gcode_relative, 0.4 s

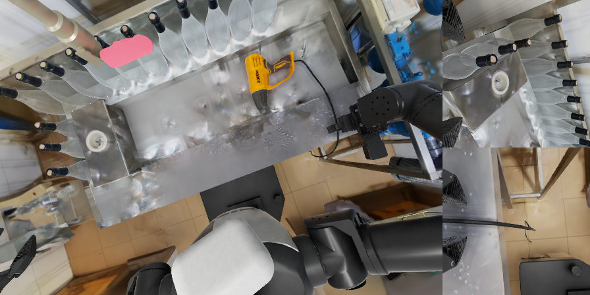R 236 -493 90, -9 -6 -99, 6 100 -7, 39. L 275 557 406, 72 -39 -58, -49 -87 -2, 92. Camera 287 -98 921, 4 8 -100, -33 -94 -9

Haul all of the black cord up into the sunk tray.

T1 G91 G1 X0.0 Y0.0 Z0.4 A-0.1 B0.0 C-0.4 S0.0
